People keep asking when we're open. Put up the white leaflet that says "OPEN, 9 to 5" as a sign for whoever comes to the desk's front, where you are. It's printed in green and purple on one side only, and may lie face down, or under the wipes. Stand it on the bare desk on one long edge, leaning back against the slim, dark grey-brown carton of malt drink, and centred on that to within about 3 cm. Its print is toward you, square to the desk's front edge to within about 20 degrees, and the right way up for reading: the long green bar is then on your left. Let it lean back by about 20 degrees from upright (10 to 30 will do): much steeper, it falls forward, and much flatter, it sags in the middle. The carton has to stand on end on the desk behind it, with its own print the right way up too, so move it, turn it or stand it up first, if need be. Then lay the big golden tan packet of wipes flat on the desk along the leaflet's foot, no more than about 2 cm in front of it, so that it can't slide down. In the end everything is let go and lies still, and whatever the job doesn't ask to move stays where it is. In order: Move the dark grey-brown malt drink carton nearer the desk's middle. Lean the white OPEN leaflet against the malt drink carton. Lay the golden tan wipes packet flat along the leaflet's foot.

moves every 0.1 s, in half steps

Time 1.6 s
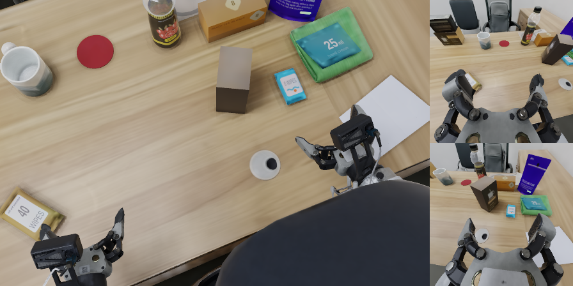C574 R549714322453526585587500548121e624687204 L438706276481527594598497521120e475685140

R500486500
R500470500
R496452505496498499500
R491442507493494495500
R480450518490486492500
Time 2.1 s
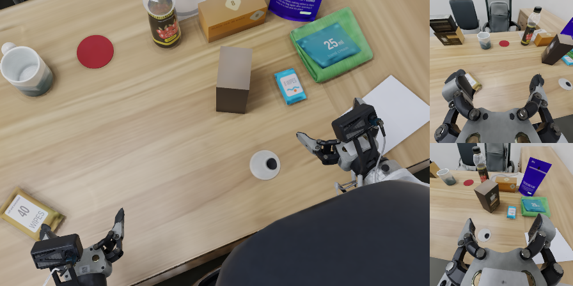C574 R548707323451531581586500552121e625688209 L438706276481527594598497521120e475685140

R471468525485482488500
R466482532481480484500
R461482534481478482500
R460484536483476483500
R460488536482476480500
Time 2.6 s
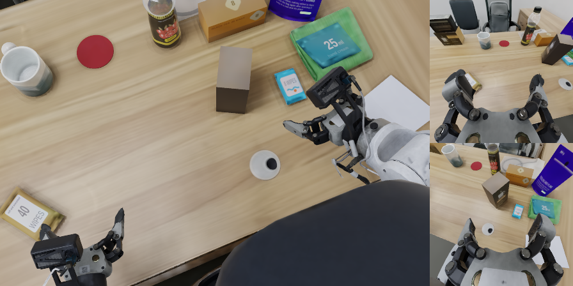C574 R539705329443554562574500567121e626694236 L438706276481527594598497521120e475685140

R462490537483476478500
R461490539485476479500
R463490539485478479500
R462490537485478477500
R462490537486476475500e471450624
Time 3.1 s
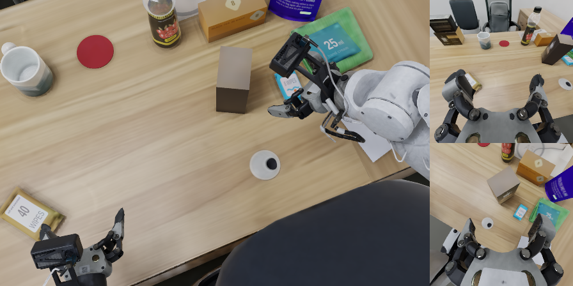C574 R530705335445574539558500581121e618691268 L438706276481527594598497521120e475685140

R460492536486476475500e467440618
R468492539489478474500
R462492537489478474500
R459492534489478474500e456412597
R463492535489476472500e461390594
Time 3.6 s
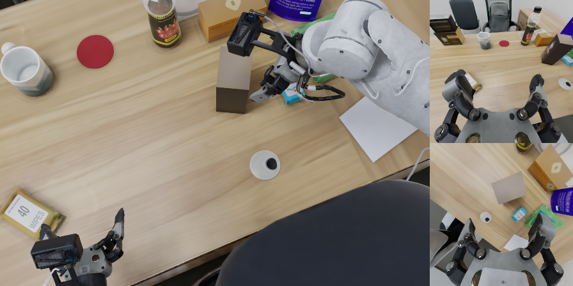C574 R520705342458589518539500592121e607675292 L438706276481527594598497521120e475685140

R471496540492478471500
R470498540494478470500
R469508531494478470500e430408552
R476510529497482473500
R484508526499488480500
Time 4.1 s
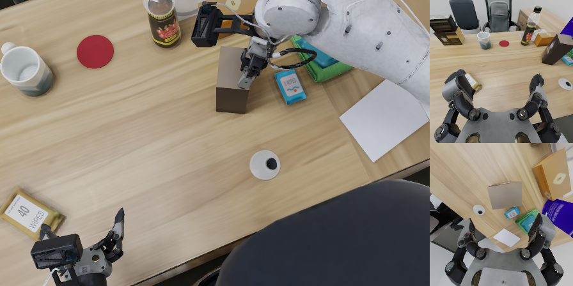C574 R514707349477597506521499598121e593655306 L438706276481527594598497521120e475685140

R485508516497490486500
R489508513497490486500
R491508512498492489500
R491506512500494489500
R493506508499494491500e468470505
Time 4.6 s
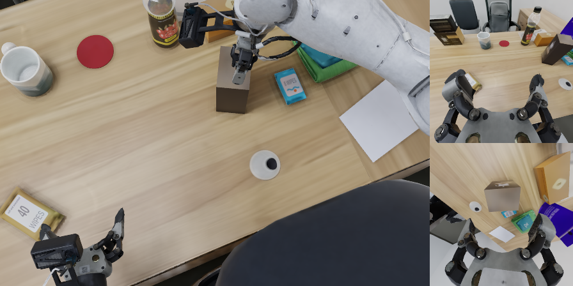C574 R511709352487599503514499599121e582648308 L438706276481527594598497521120e475685140

R491506507499492491500e466468504
R493506512500492489500
R495504509501496492500
hold
Re502486501
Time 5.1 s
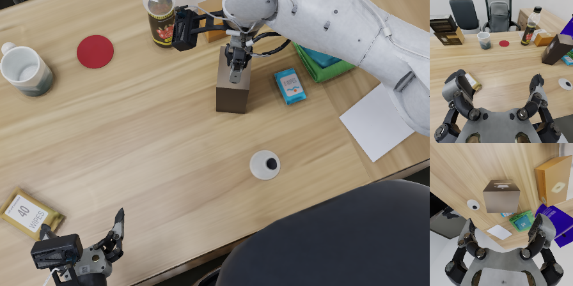C574 R509710353492600502509499600121e577644308 L438706276481527594598497521120e475685140

Re502486501
R501498503
hold
hold
hold
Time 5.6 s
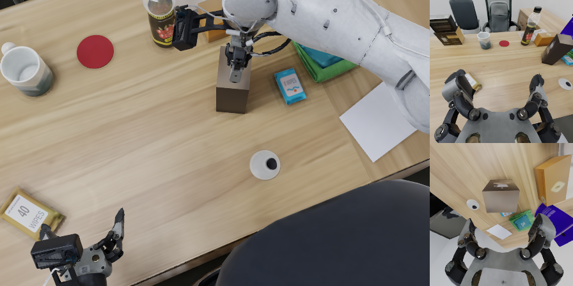C574 R510710354493600502510498600121e576643308 L438706276481527594598497521120e475685140

hold
hold
hold
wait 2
R501512498
R500526496
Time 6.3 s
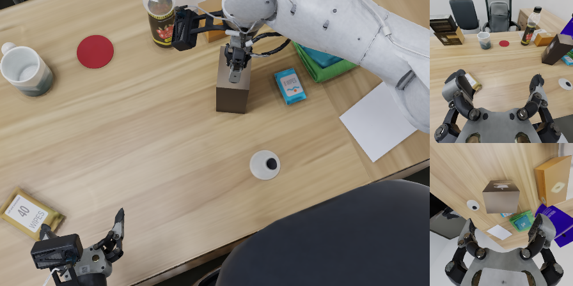C574 R509711353492600502510498600121e576643308 L438706276481527594598497521120e475685140

R500546494
R501556496498498499500e496502499
R501542496e496490500
R506530502
R501526503
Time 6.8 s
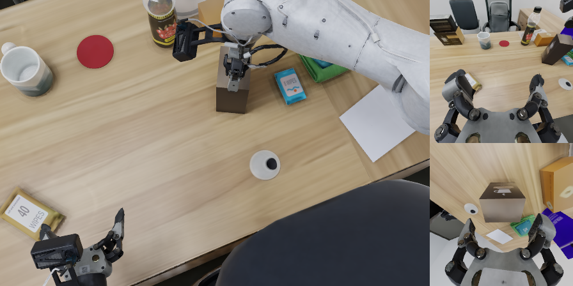C574 R509721353492600502509499600121e575644308 L438706276481527594598497521120e475685140

R500530500
R501528498
R501522498e494494500
R501514498e496486500
R503508503
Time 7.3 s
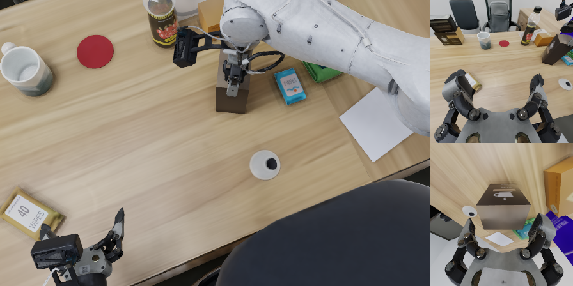C574 R508726353492600502509499600121e573644308 L438706276481527594598497521120e475685140

R501510503
R500516500
R501518498
R501512498500498500491
R503506499500498500491
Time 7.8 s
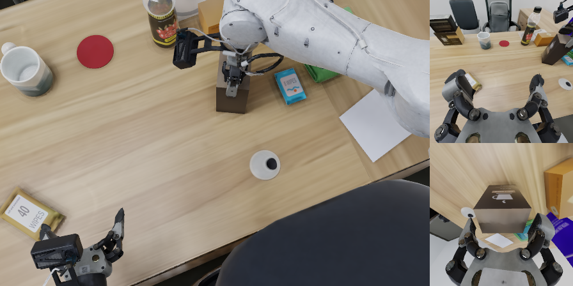C574 R508728353492600502509499600115e573645307 L438706276481527594598497521120e475685140

R503504499500500500482
R503504499500500500482
R503502499500500500482
R503502499500500500482
R503502499500500500482
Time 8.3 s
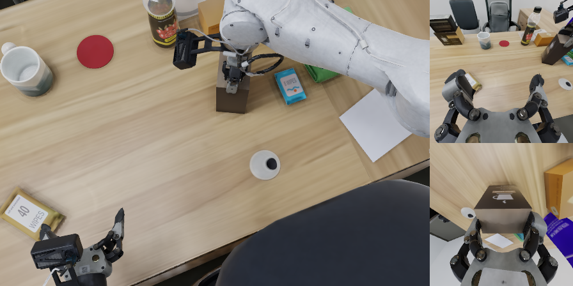C574 R508728353491600502509499600097e573645308 L438706276481527594598497521120e475685140

R502502501501500498482
R502502501501500498491
R502502501501500498491
R502502501500500500491
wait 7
R502496501
R502488501
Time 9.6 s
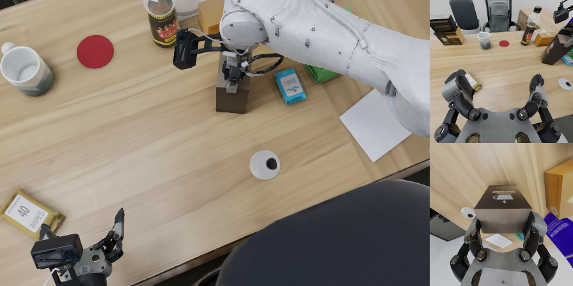C574 R508728353492600502509499600097e573645308 L438706276481527594598497521120e475685140

R495478496501508498490
R484468492500516500490
R467474485499524502490
R459484480501532503490
R454492476500536500490e470486495
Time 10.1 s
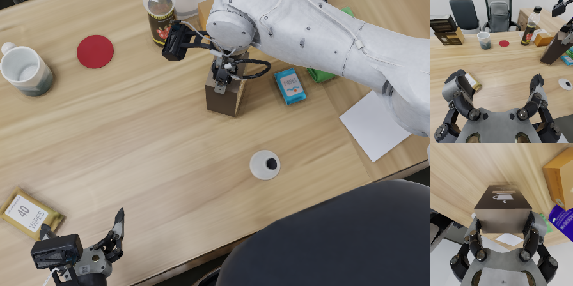C574 R503724349493600504530499595097e571643307 L438706276481527594598497521120e475685140

R455494472500536500490e465486495
R455494478502536501490
R457494479502538501490
R453494473499538502490
R453496471499536502490
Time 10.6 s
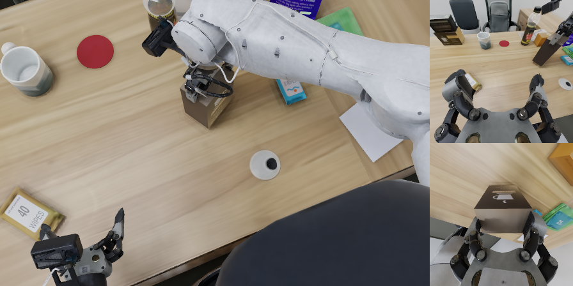C574 R493724343495600507561498579096e563643305 L438706276481527594598497521120e475685140

R454496474499538502490
R454496474499538502490
R453496473499538502490
R454496474499536502490e457496483
R470496484499520502490e470492488
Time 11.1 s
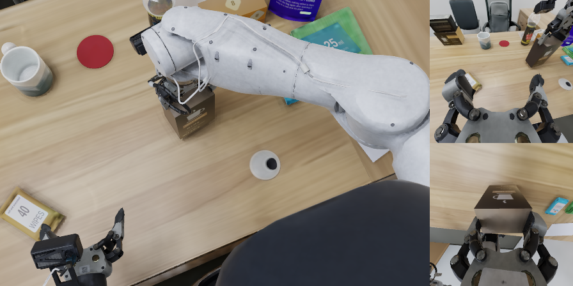C574 R483724336496600507584499555096e554644302 L438706276481527594598497521120e475685140

R478496491501516498490
R479498494503522499490
R473500485499520502490
R483500489499510502490
R489502496499506502490
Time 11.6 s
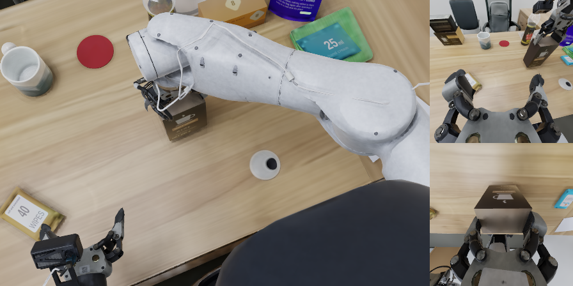C574 R479724335498600508590498543096e550644300 L438706276481527594598497521120e475685140

R489508496500506500490
R490510494500508500490
R490508494
R494508498
R496510499
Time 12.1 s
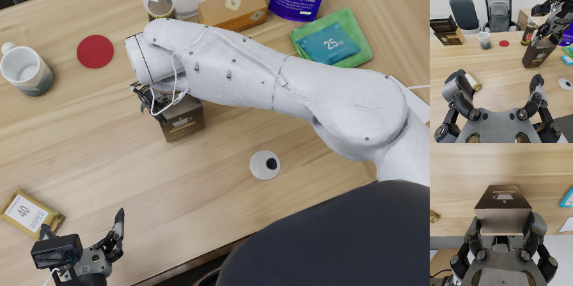C574 R478727334499600508592498539096e547646299 L438706276481527594598497521120e475685140

R496506499
R496500499e498490499
R496498499e497488501
R497496501
R497496501
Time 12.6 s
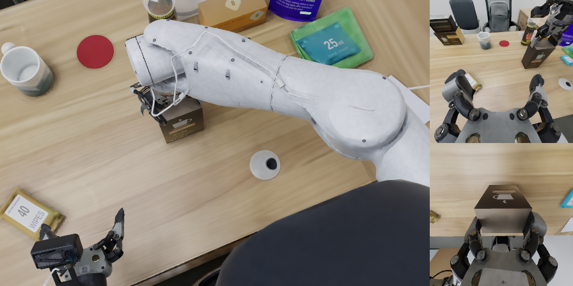C574 R477728334499600508592498539096e547645299 L438706276481527594598497521120e475685140

hold
hold
hold
R498500499
R500504500
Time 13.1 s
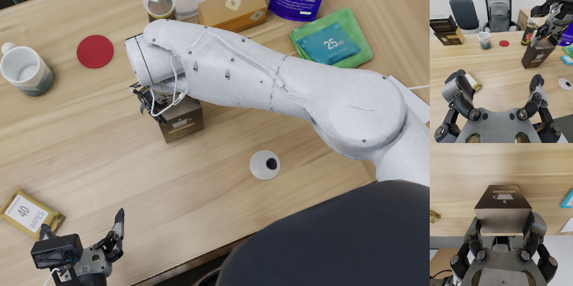C574 R477728334498600508592498539096e547645299 L438706276481527594598497521120e475685140

R500506500
R500508500
R500510500
R501512498
R500500500
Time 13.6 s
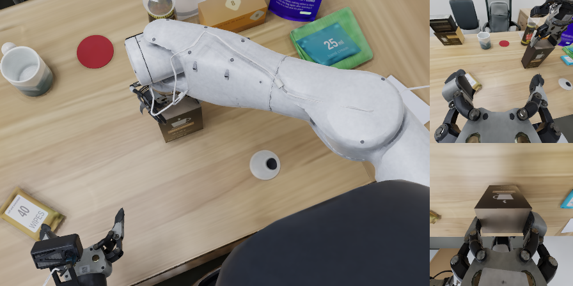C574 R477728334498600508592498539096e546645298 L438706276481527594598497521120e475685140

hold
hold
hold
R500502500500500500525
R500502500500500500525
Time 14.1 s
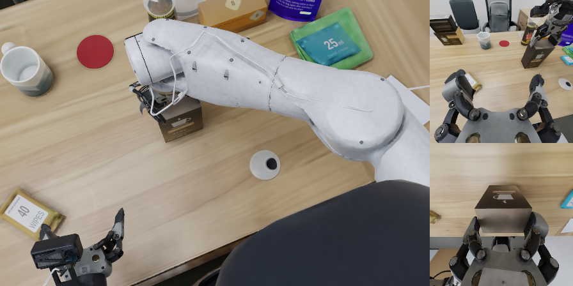C574 R477728334498600508592498539109e546645298 L438706276481527594598497521120e475685140

R500502500500500500518
hold
hold
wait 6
R501484498
R501470498
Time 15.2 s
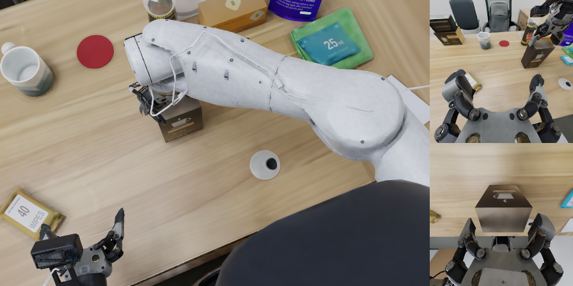C574 R477727334498600508592498540119e548644299 L438706276481527594598497521120e475685140

R510444497500498500500
R519428496500496500500
R542442497499486502500
R562466496499478502500
R552486499500484500500
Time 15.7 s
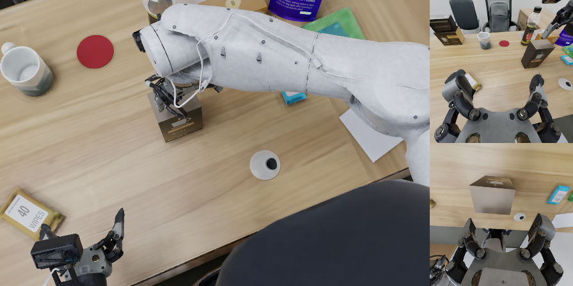C574 R486716333497600507587499549119e559636305 L438706276481527594598497521120e475685140

R552496499500482500500
R562504496500476500500e563478516
R575508501501476498500e570476514
R575506499499476497500
R576508497499474497500
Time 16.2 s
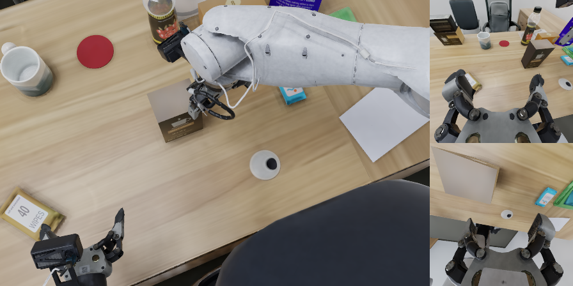C574 R501717332496600506575499566119e575632308 L438706276481527594598497521120e475685140

R574508498500476500500
R574508497500476500500
R576508497500476500500
R574508497501476498500
R574508498501476498500
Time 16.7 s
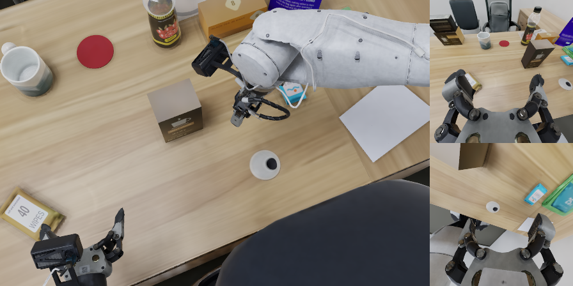C574 R518720331496600505560498580119e590630308 L438706276481527594598497521120e475685140

R574506498498474499500
R574508498498476499500
R574508497501478498500
R575508495501476498500
R572508496500476500500
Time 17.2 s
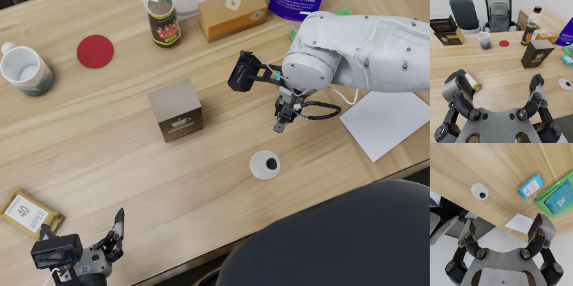C574 R538723331496600503538498593119e607629304 L438706276481527594598497521120e475685140

R572508498500476500500
R572508496500476500500
R572508498500478500500
R572508498501478498500
R572508496501476498500
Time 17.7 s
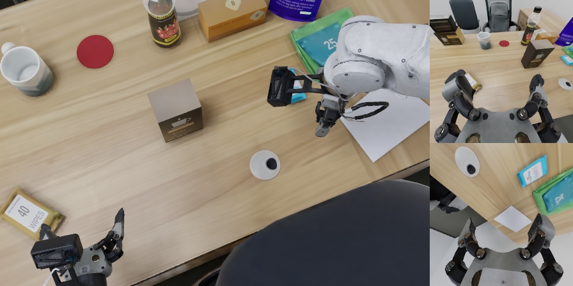C574 R556725330496600502516498599119e621630297 L438706276481527594598497521120e475685140

R571508495500476500500e558520462
R572508498500476500500e556524460
R572510496498476499500
R571510495498478499500
R571510495500478500500
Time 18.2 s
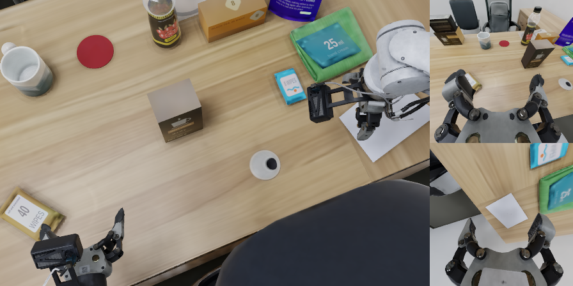C574 R574728329497600501492499600119e633635287 L438706276481527594598497521120e475685140

R572508496502476501500
R570508497500478500500
R565518497500478500491
R565528499503476499491
R562532496501478498488
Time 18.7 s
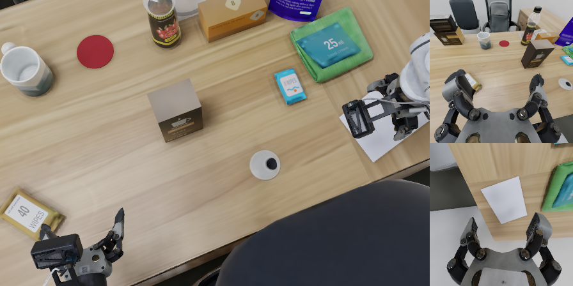C574 R590732329497600501469498595110e642639278 L438706276481527594598497521120e475685140

R555540496498478499482
R552550499500478500482
R553554495499478497482
R533532493499488497482
R525520501501490498482
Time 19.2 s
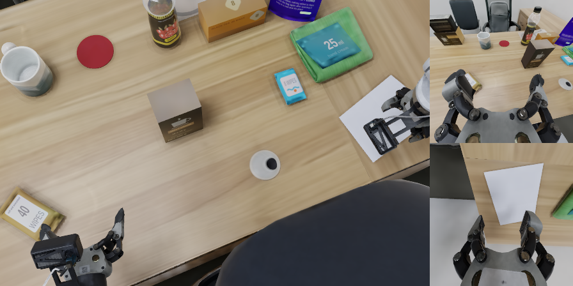C574 R601742328498600500454500589082e644640275 L438706276481527594598497521120e475685140

R521522506502486501482
R529530498500488500482
R525526497498490499482
R520522499500492500487
R514516501501494498493
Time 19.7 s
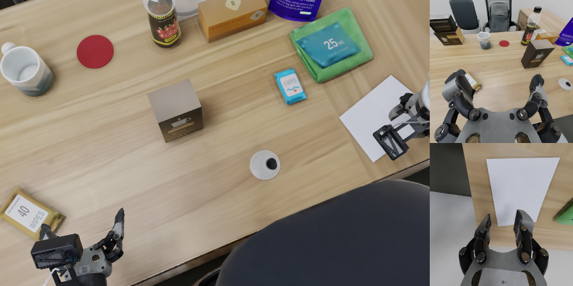C574 R606748329498600500444499583051e644640275 L438706276481527594598497521120e475685140

R511512500500496500488
R510510502500496500490
R512512502500496500493
R510512502500494500500
R509510499
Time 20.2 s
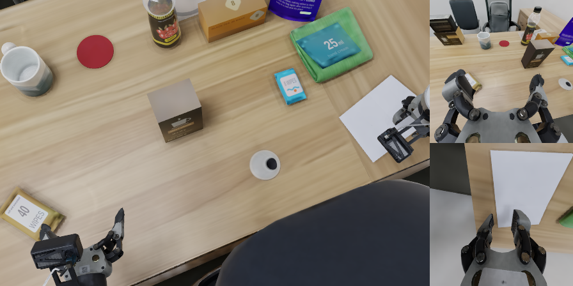C574 R608751329498600500441499581040e643640275 L438706276481527594598497521120e475685140

R504506500e495490507
Re495490507
R500498504
R498496506
R499498504
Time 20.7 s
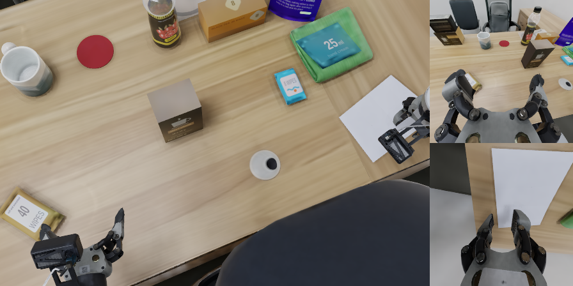C574 R609752329498600500441499580040e643639276 L438706276481527594598497521120e475685140

hold
hold
hold
hold
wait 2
R504508491
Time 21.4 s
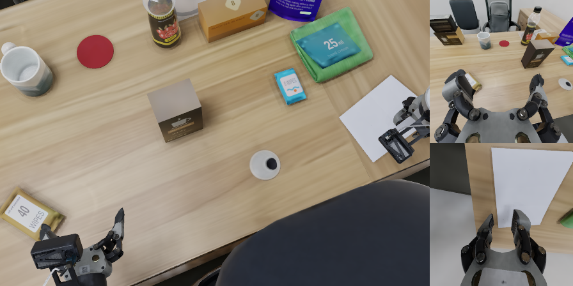C574 R609752329498600500441499580040e643639276 L438706276481527594598497521120e475685140

R507516483
R509518478
R507514481
R504514491
R502516494
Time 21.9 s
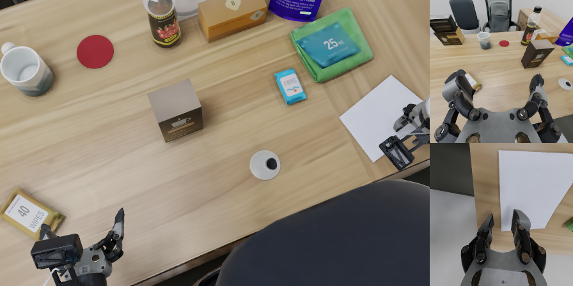C574 R610755326497600500441498580040e643640275 L438706276481527594598497521120e475685140

R503516497
R503518497
R501514496
R502508494e490488513
R501504496e495490509
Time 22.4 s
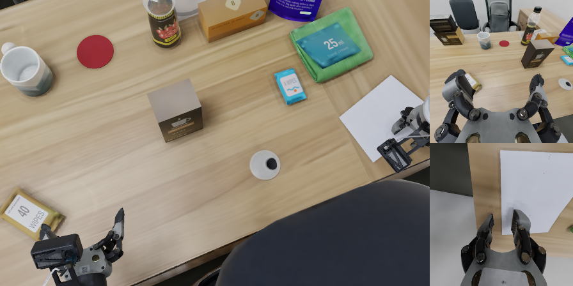C574 R610758325498600500441499581040e642639278 L438706276481527594598497521120e475685140

hold
hold
hold
hold
hold
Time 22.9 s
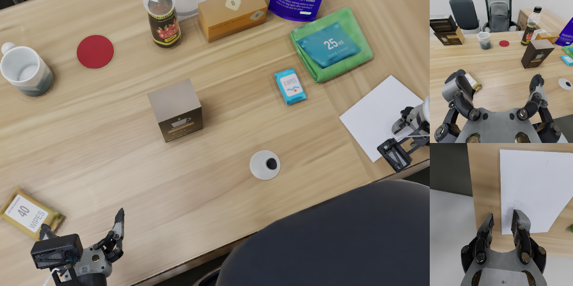C574 R610758326498600500441499580040e641638278 L438706276481527594598497521120e475685140

R500502500
R500506500
R500508500
R501508498
R500508500
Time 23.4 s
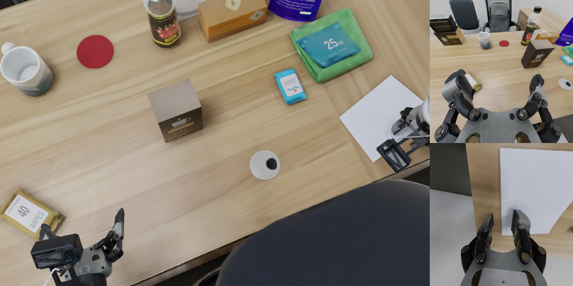C574 R610759326498600500441499580040e640638280 L438706276481527594598497521120e475685140

R500508500
R498508499
R498506499e487488516
R498506499e487486516
R500500500
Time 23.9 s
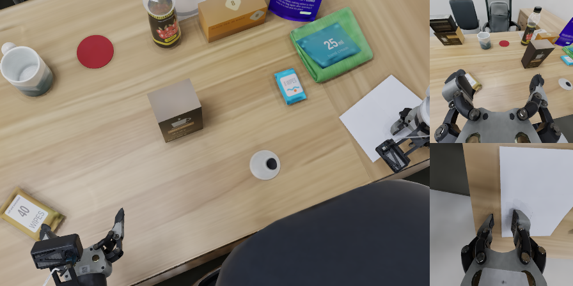C574 R610761326498600500441499580039e638636282 L438706276481527594598497521120e475685140

hold
hold
hold
R500502500500500500461
R500502500500500500461
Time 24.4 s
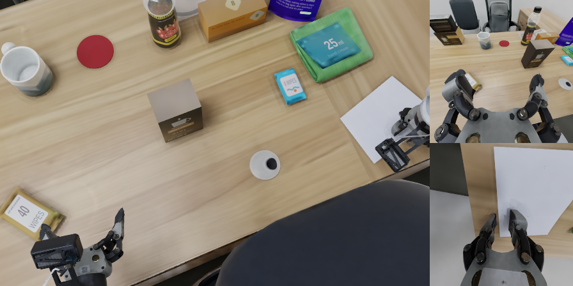C574 R610760327498600501441498580027e638636282 L438706276481527594598497521120e475685140

R501502496498500499473
R501500498500500500493
R501500498500500500493
R499500497500500500493
hold
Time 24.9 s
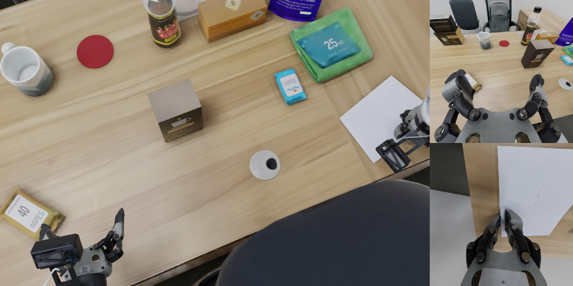C574 R610761326498600500441499580008e638636282 L438706276481527594598497521120e475685140

hold
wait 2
R499492502
R499486504
R494468510
R493456512
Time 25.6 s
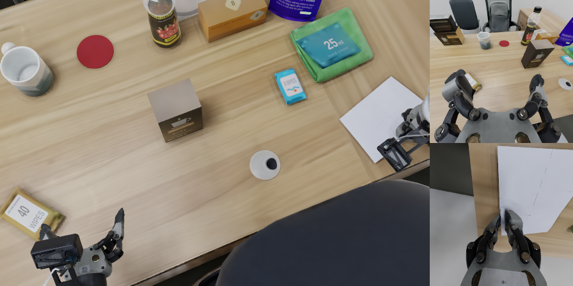C574 R610757326499600499441500580008e640636280 L438706276481527594598497521120e475685140

R485438522
R481428527e511484483
R474420539e501472498
R474416544
R467416552
